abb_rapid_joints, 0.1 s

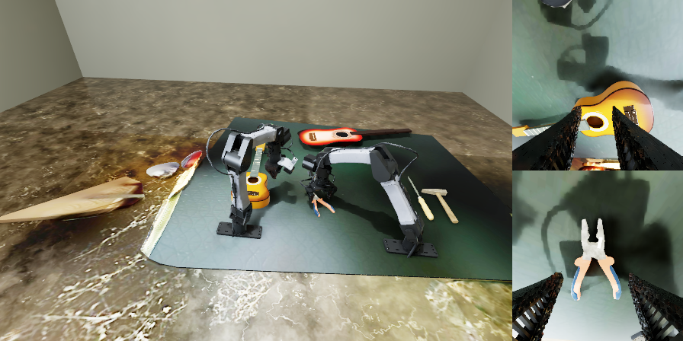R joints 58 128 106 -69 0 34, 229 2 38, -1 -2 -100, 39 -92 1, 93. L joints -28 86 76 -71 0 81, 254 224 148, 12 -7 -99, -93 34 -13, 44. Camera -812 170 914, 81 11 -57, 14 -99 0
T_ROB_R: MoveAbsJ [57.5,128.5,106.4,-69.0,0.0,33.7], vmax, fine, tool0;
T_ROB_R: g_MoveTo 93.1;
T_ROB_L: MoveAbsJ [-28.3,86.3,75.7,-71.4,0.3,81.4], vmax, fine, tool0;
T_ROB_L: g_MoveTo 44.1;

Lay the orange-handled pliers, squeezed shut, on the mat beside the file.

T_ROB_R: MoveAbsJ [57.5,129.6,104.1,-64.7,0.1,31.8], vmax, fine, tool0;
T_ROB_R: g_MoveTo 93.8;
